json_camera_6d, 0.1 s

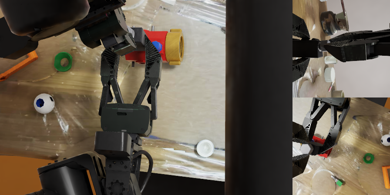R -34 -105 788, 22 6 97, -36 -92 13, 22. L -22 -99 844, 6 -98 17, 99 4 -14, 39. Camera 901, -25 -8 -96
{"right": {"position": [-0.034, -0.105, 0.788], "rotation": [-0.908, 0.376, 0.185, -0.356, -0.925, 0.135], "gripper": 0.022}, "left": {"position": [-0.022, -0.099, 0.844], "rotation": [-0.127, -0.180, -0.975, 0.990, 0.041, -0.136], "gripper": 0.039}}

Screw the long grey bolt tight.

{"right": {"position": [-0.034, -0.105, 0.789], "rotation": [-0.965, 0.151, 0.216, -0.135, -0.987, 0.090], "gripper": 0.000}, "left": {"position": [-0.022, -0.100, 0.844], "rotation": [-0.126, -0.180, -0.976, 0.990, 0.042, -0.136], "gripper": 0.000}}
